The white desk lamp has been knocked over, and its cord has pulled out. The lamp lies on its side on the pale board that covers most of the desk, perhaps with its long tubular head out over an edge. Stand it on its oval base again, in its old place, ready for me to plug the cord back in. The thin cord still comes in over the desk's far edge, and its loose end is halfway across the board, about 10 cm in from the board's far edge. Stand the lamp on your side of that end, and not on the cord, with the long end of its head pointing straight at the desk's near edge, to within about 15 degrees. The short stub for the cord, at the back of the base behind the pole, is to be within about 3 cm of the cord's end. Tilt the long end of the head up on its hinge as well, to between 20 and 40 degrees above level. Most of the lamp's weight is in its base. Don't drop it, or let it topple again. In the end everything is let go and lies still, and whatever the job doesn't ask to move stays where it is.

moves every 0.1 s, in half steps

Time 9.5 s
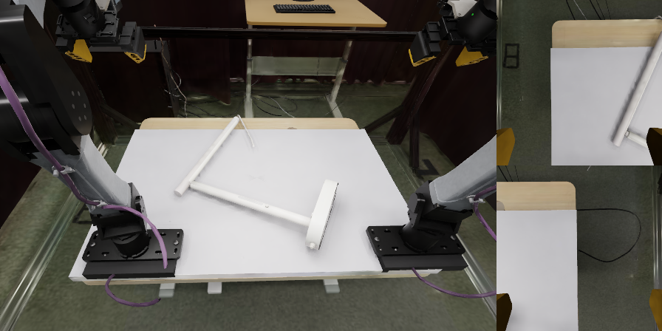C545 R608557394500589546600498504093 L431557388500588547600499501093

R479514493494492499500
R456528485489484500500
R437542475484478497500
R429544467484476497500
R433538463485478496500
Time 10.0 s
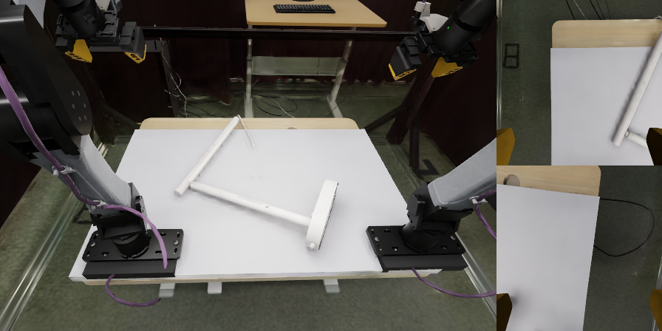C545 R597565392493593536598499519093 L431557388500588547600499501093

R438534458486480496492
R440534457486482496492
R443536456485482496500
R443536456483482495492
R443538456483482495492
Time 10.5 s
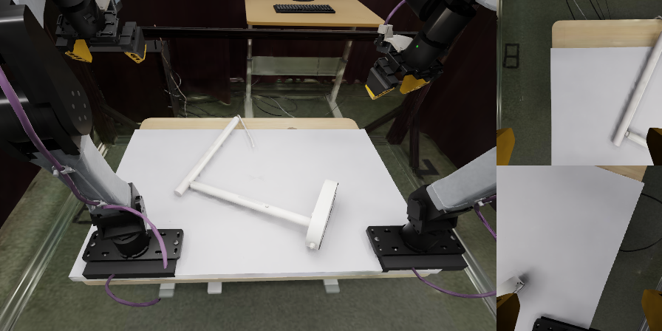C545 R584573386489596526593501536082 L431557388500588547600499501093

R445538455483482495500
R447540451481482494493
R447540451481482494493
R448538454482482492500
R446542453480482491492
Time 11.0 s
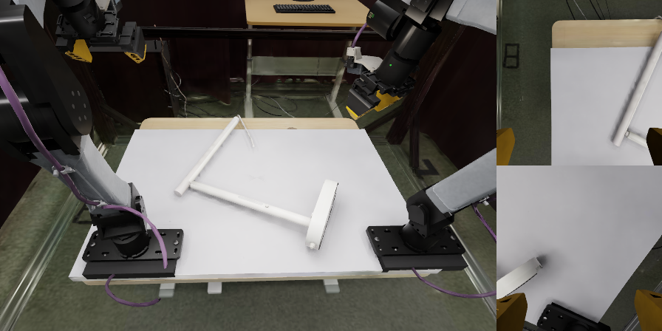C545 R569581376488598512584504554070 L431557388500588547600499501093

R444542452477482492492
R447542451477484492495
R447540451479484493492
R444540448479482493492
R442538447478482495500
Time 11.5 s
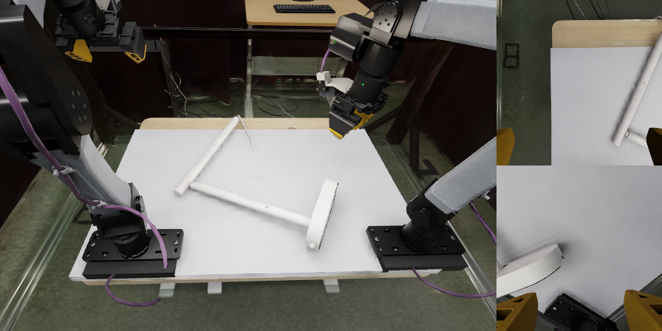C545 R558589368493600499574506567056 L431557388500588547600499501093

R440540442476482496500
R439540439476482496500
R440540437476482496500
R441538435476482496500
R442540433476482496500
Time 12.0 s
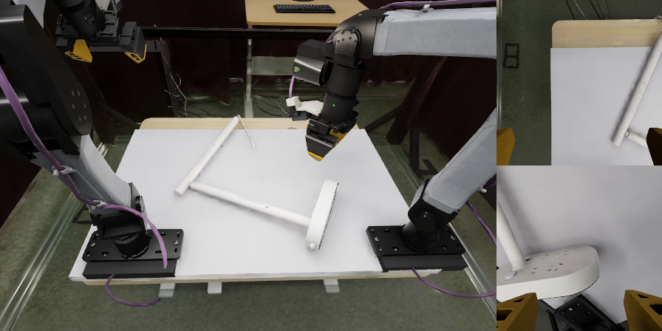C545 R545597358497599488562512578056 L431557388500588547600499501093

R444538432476482494500
R443538430476482494500
R448536434476484494500
R454528441478486495500
R460518450481490498500
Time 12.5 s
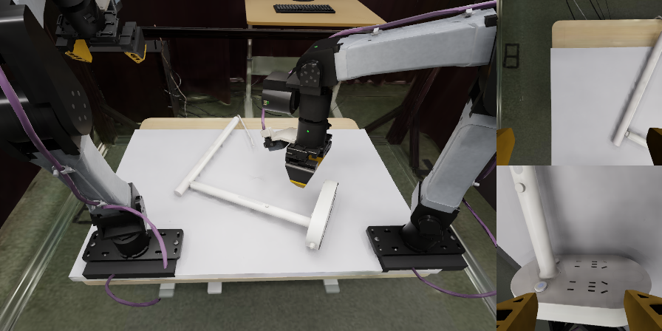C545 R535606346505597476550518585056 L431557388500588547600499501093

R465510459485492500500
R469502467488496502500
R471500470489496500500
R474498476489498500500
R477496477489498500500
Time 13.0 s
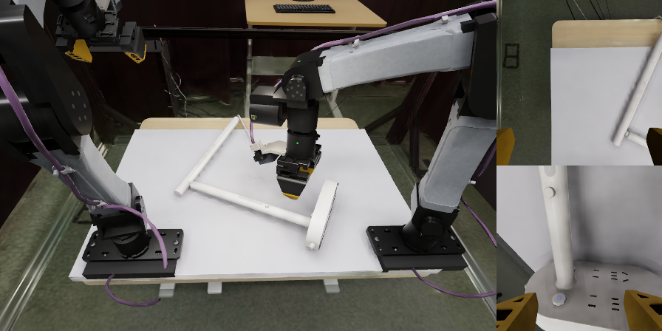C545 R531609342506596473545521587056 L431557388500588547600499501093

R481496479491500501500
R481496479491498501500
R482496477492498499500
R483496479490500498500
R487492486492500499500
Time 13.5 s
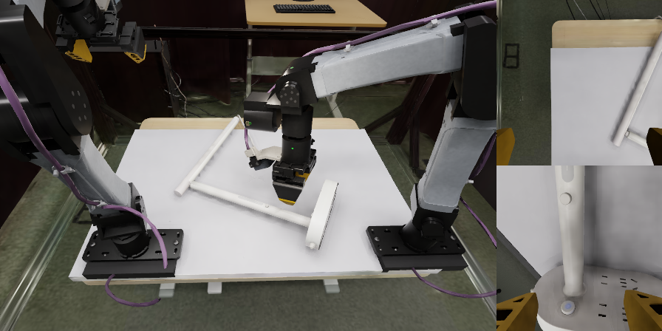C545 R529610339507595471543523587056 L431557388500588547600499501093

R490488489494502499500
R491488490494502499500
R493488491494502499500
R493488491494502499500
R493488491494502499500
R494488489494502499500
R494488489494502499500
R496490489494502498500
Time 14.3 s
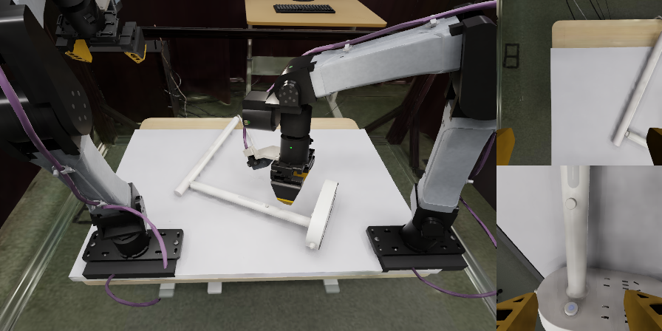C545 R528610339506595470542524587056 L431557388500588547600499501093

R499492491495502496500
R499492491495502496500
R501492492495502496500
R502492490495502496500
R502492490495502496500
R502492490495502496500
R501492492495502496500
R501492492495502496500
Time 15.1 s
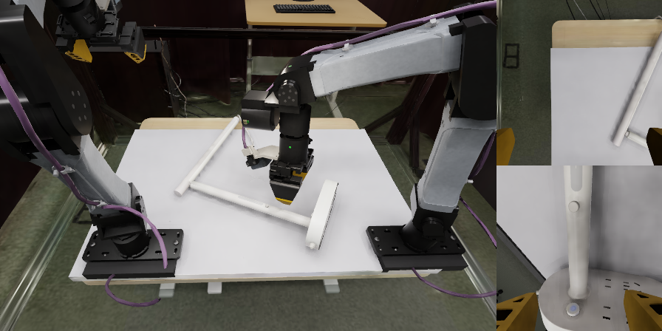C545 R527610339505595470542525587056 L431557388500588547600499501093

R504494491495502496500
R508496491496502494500
R508496491496502494500
R505516489496502494500
R502538486493502495500
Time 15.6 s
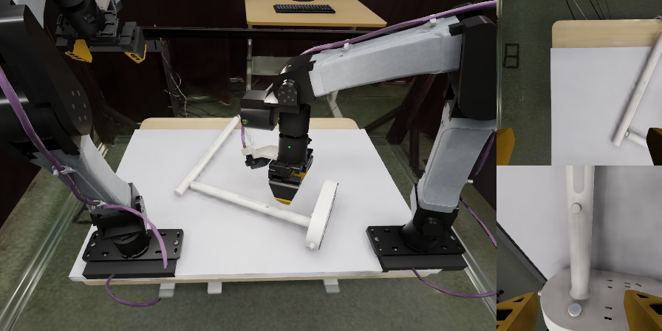C545 R526610339505595470543525587056 L431557388500588547600499501093

R500560480493504495500
R503572477493504495500
R503568477495504496500
R500556480
R498546484
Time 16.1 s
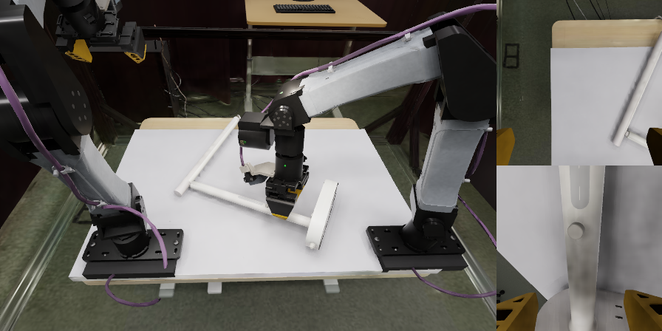C545 R526620336507595469543525586056 L431557388500588547600499501093

R502540486
R506536485
R508532486497504497500
R511528485495504496500
R513528486495504496500
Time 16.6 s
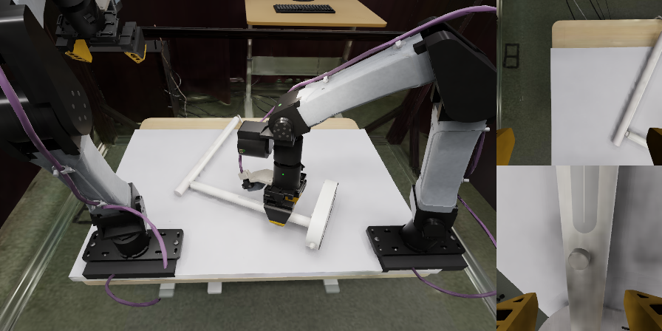C545 R525625335504595469544526586056 L431557388500588547600499501093

R513528486496502494500
R514526487496502494500
R514522487496502494460
R516516489496502494460
R516512489496502494463
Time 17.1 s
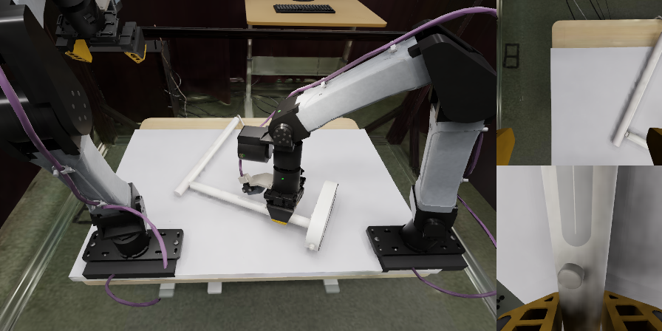C545 R525627334504595469544526586022 L431557388500588547600499501093

R514510488496502494479
R514510488496502494479
R514510488496502494479
R514510488496502494490
R513510490496502494490
R513510490496502494490
R513510490496502494490
R513510490496502494490
R513510490496502494490
R513510490496502494490
R513510490496502494490
R513510490496502494490
R513510490496502494490
R513510490496502494490
R513510490496502494490
R513510490496502494490
R504484500502504501490
R494456508508508506490
R488422523520516513490
R482388536530524522490
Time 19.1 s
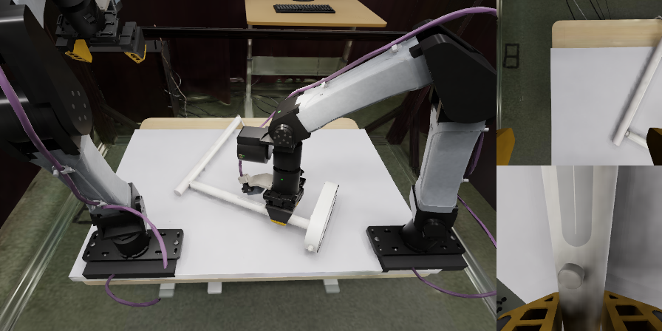C545 R524626333503595470547525585022 L431557388500588547600499501093

R475366552541526531490
R470358565547524538490
R461372570551524539490
R453388573552522542490
R451402579555524543490
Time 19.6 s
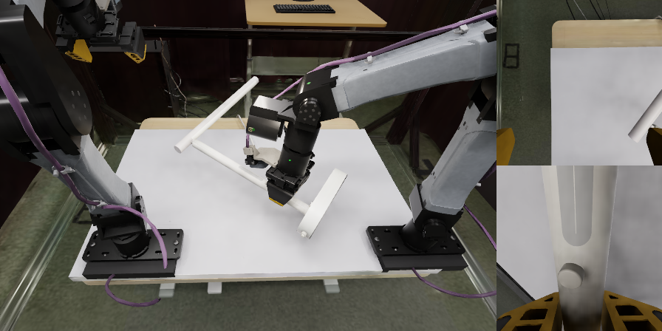C545 R522613339488599489555516582022 L431557388500588547600499501093

R448408586558524547490
R447408593561526550490
R451408594564528549490
R448406595566530550490
R445398598567530553490
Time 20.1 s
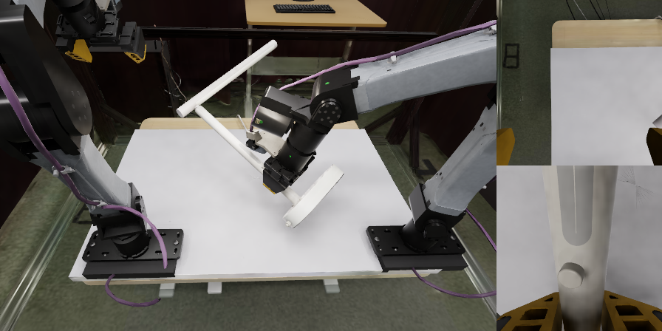C545 R518610347475596513563506577022 L431557388500588547600499501093

R441392601569530558490
R448392591558526551490
R448386591560526552490
R447380593561528555490
R454382582557524551490
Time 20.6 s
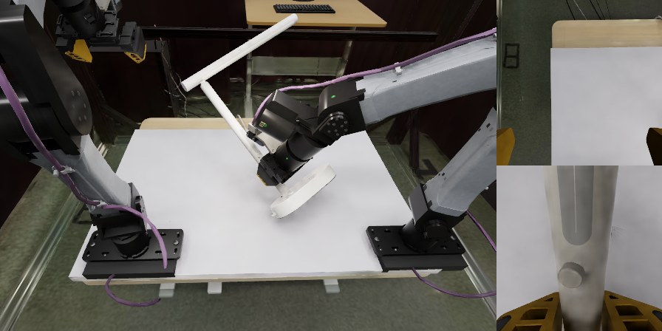C545 R515609354467589532569500572022 L431557388500588547600499501093

R454376587560528552490
R456374577553524549490
R459376570546520544490
R461374575551526548490
R461374586560532552490
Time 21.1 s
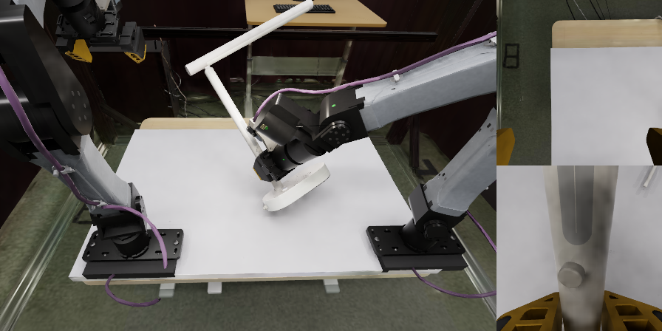C545 R513608359463581545574497567022 L431557388500588547600499501093

R463378580557530549490
R465376570548524545490
R465376576555528545490
R466382583563534547490
R472382590571540548490
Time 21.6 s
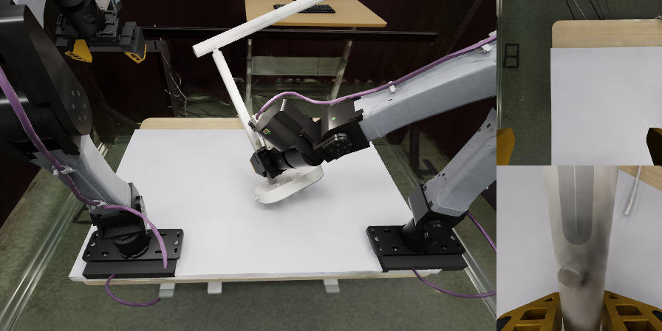C545 R511607364459570559579495561021 L431557388500588547600499501093

R473378593575542548490
R477374579564536543490
R480370566554530541490
R483364565556534542490
R490370570562540542490
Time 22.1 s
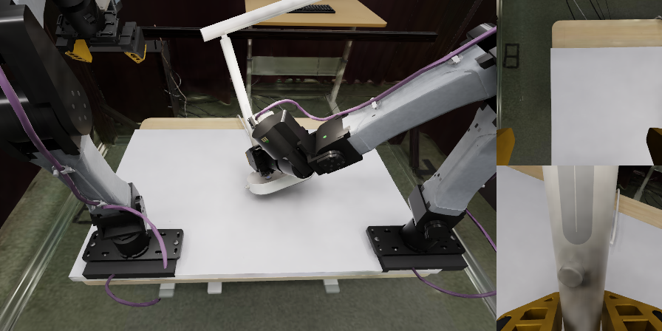C545 R508605372460551576586491551021 L431557388500588547600499501093

R498382571566548544490
R507388570567552546490
R514394565566556550490
R518398560561560555490
R522412551554560556490
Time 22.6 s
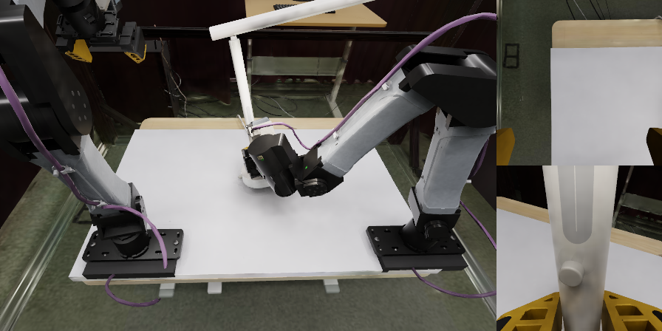C545 R507609380470526592593487534021 L431557388500588547600499501093

R528426542548560555490
R530438532538550549490
R528450525527538538490
R524456519519530528490
R519464517514524519490
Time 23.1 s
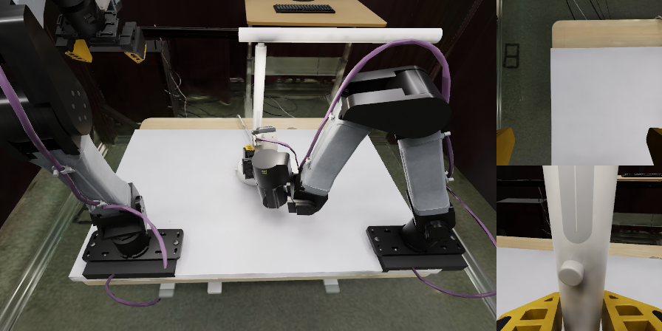C545 R508610382481509598598499520021 L431557388500588547600499501093

R515470515510520513490
R513476514509518510490
R513478516507518509490
R511482516505516509490
R509488515504514506490
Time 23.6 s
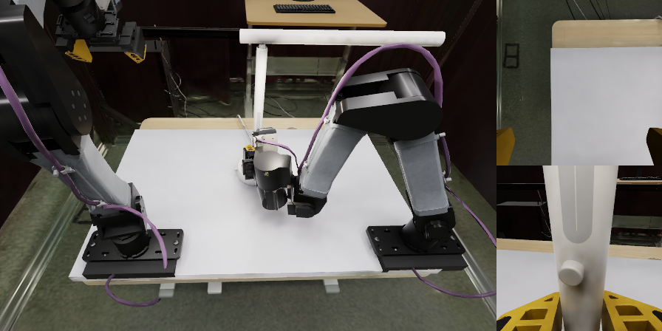C545 R508611382481507598598499519021 L431557388500588547600499501093

R509494515503514503490
R507500514501512503490
R507500514501512503490
R507500514501512503490
R507500514501512503490
R507500514501512503490
R508500512501512503490
R506500511499508502490
R507500509499508502490
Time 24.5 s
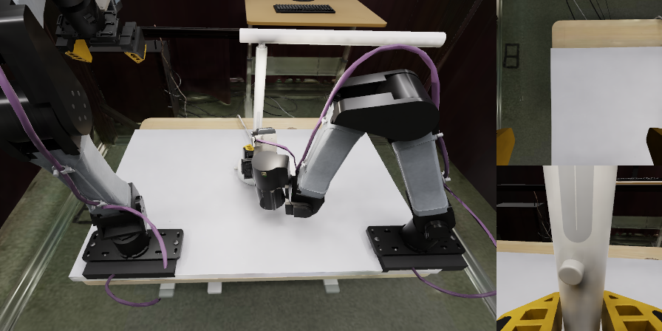C545 R508611383484507598599499517021 L431557388500588547600499501093

R507500509499506502490
R507500509499506502490
R507500509499506502490
R507500509499506502490
R507500509499506502490
R507500509499506502490
R507500509499506502490
R508500508
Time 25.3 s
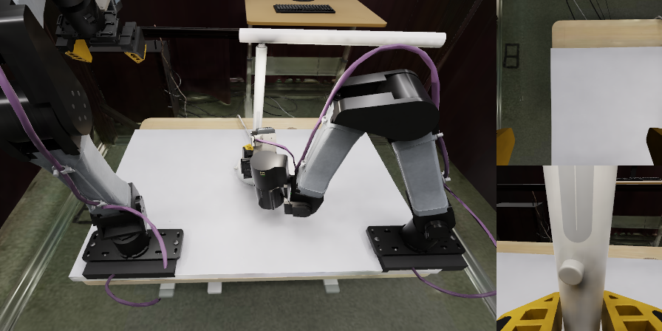C545 R508611383485507599599499516021 L431557388500588547600499501093

R506500507
R506500507
R507500505
R507500505
R507500505
R507500505
R507500505
R507500505
R507500505
R507500505
R507500505500502500529 L527512492506500501495
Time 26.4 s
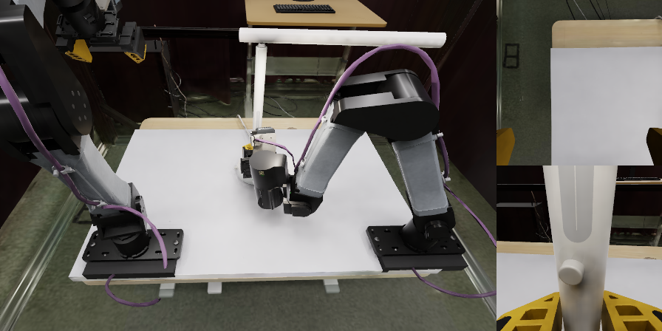C545 R508611383485507599599499515023 L432558388500588547600499501092

R507500505500502500529 L554522486513502501495
R507500505500502500524 L575528478518500503500
R499494497 L549506486520496504500
R497488492503498499510 L539504491523492503495
R495488491503498497510 L539514495523490503495
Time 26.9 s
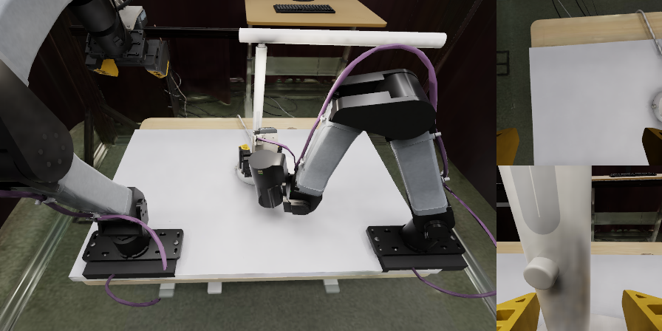C545 R510612385488508599599501512056 L445564383503586552600499495086

R495488491503498497506 L556532485523494503500
R495486491 L541516491522494501500
R497476472505496498500 L533512495524490500495
R499468452505496498500 L537514496527490498495
R505460437507496499500 L551530487527494498500
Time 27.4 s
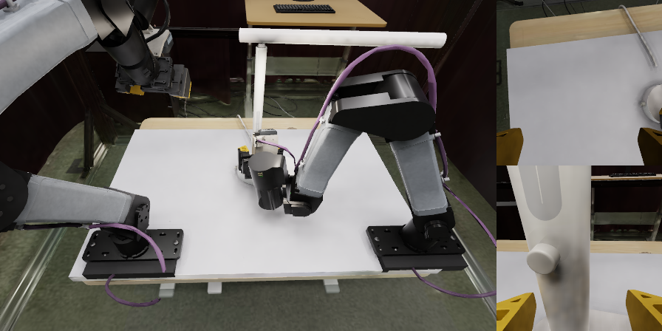C545 R510613383487508599599500513059 L458572378506582558599500489080

R511458433505490498500 L552532485529494497494
R518452443503488497500 L548528490533492495494
R522446455503488499500 L544526493532490492500
R536446461499484497500 L544526493534488491495
R549450462494478493500 L544526493535488489495
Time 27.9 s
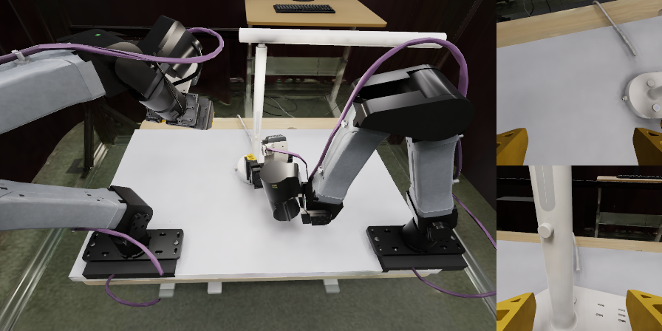C545 R516610374481510598598496519059 L471584371512575565598502481072

R554454466493474491500 L541524496533488488500
R551456483490472489500 L538524497534488486495
R551466498488470486500 L542524498536488487495
R550474506487470484500 L540522498534488486500
R554478521488472482500 L542520498537488485494
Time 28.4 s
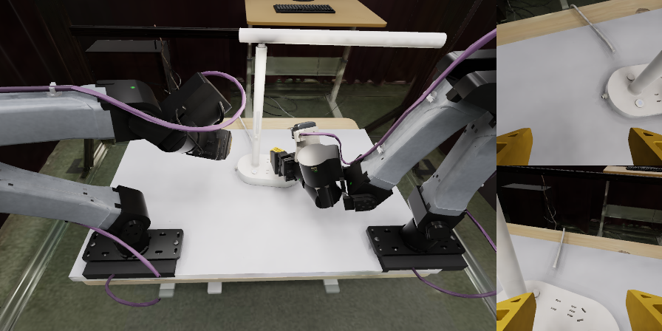C545 R530603375473519594596494529059 L482594365517565574597502476065

R552484525487468479500 L544520499538486484494
R547488522490468478500 L542520498534488486500
R545492522488468477500 L543518501535486485495
R544494519488466477500 L546512505537486481495
R541496516490466478500 L542508503537486481500
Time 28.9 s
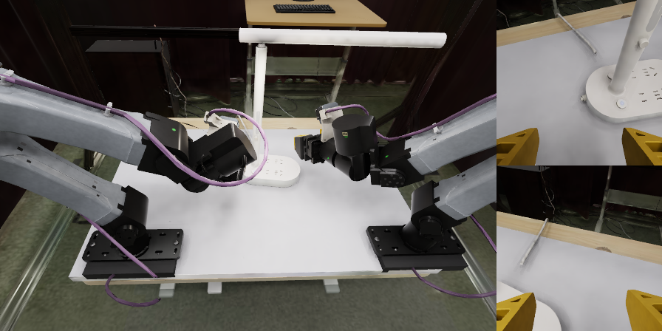C545 R545601385470531590594493534059 L492604362519554582597504475057

R538496508492464479500 L550506511537484479500
R526498500493464480500 L556502516538482477500
R513496495495466482500 L549498517535484478500
R494492489501470487500 L544490519533484479500
R478484486505472493500 L536480522530484480500
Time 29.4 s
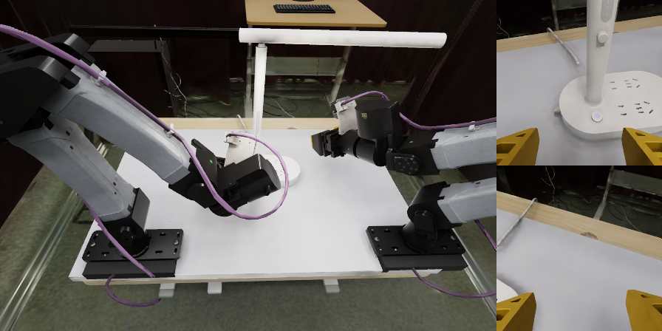C545 R555603388468542585591491539059 L501609363519541589598503478057

R472472490512476498500 L533480521526486485500
R476462496516482503500 L529476519523488486500
R477456499518484503500 L528472516522488490500
R478454499520486504500 L526470516521490492500
R478454499520486504500 L524472515518490493500
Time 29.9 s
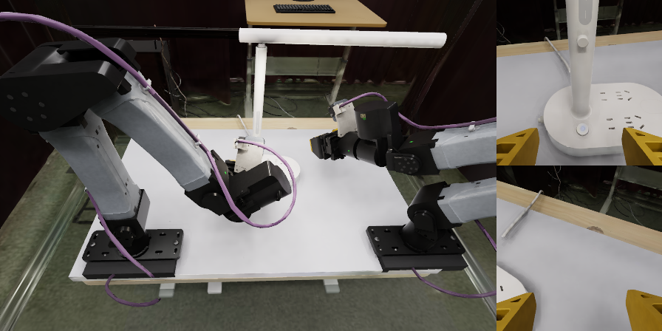C545 R554605387465545582590491543059 L507611365517533593598499482057

R478452501520486504500 L520472515518490495500
R478452501520486504500 L514474513515490496500
R478452501520486504500 L505478509512492497500
R478452501520486504500 L498482506509492499500
R480452502520486504500 L496484505508492501500
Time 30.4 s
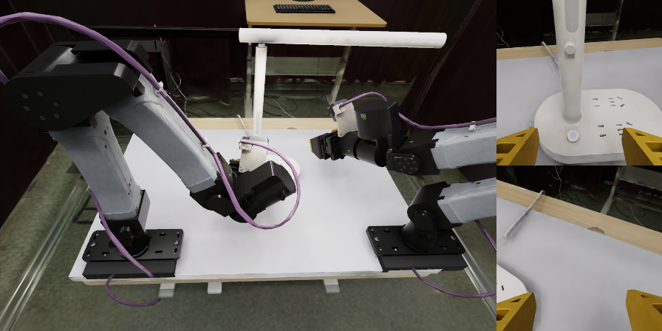C545 R553605387464545582589491545059 L509610365517530594598497483057

R480454502520488504500 L493484506510492502500
R483460504517492505500 L493484506510492502500
R486466503515494504500 L493484506510492502500
R486466503514494504500 L493484506508492501500
R486468503514494504500 L493484506508492501500
R488468503514494504500 L493486506508492501500
R488468503514494504500 L493486506508492501500
R488468503513494506500 L493484506508492501500
R486468503513494506500 L493486506508492501500
R486468503513494506500 L493486506508492501500
R486468503514494504500 L493484506508492501500
R488468503513494506500 L493484506508492501500
R488468503513494506500 L493484506508492501500
R488468503513494506500 L497488527510492502500
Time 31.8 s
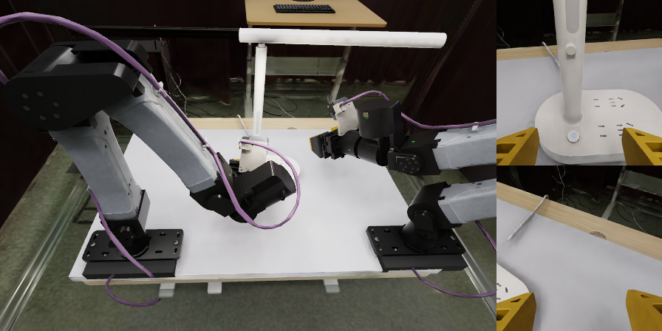C545 R553603387462543582588490546059 L509610366517529594598497483056

R486468503514494504500 L502492546510492502500
R486468503514494504500 L509498571511492500500
R488470503513496506500 L512506584509496499500
R489472504511496505500 L516508570
R490474502511496505500 L521504557503506497500
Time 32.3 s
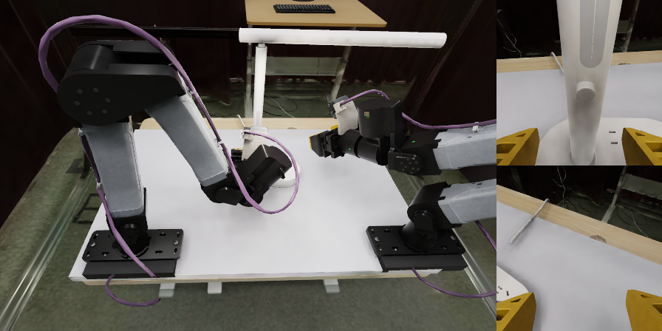C545 R552602387461541582588489546059 L509611379510525596600499490056

R492476503509496504500 L523502547503508497500
R490476502509496504500 L522502540502508496500
R490478502509496504500 L522500535502508496500
R491478501509496504500 L523492523502508494460
R490478502509496504500 L524490515502508494460
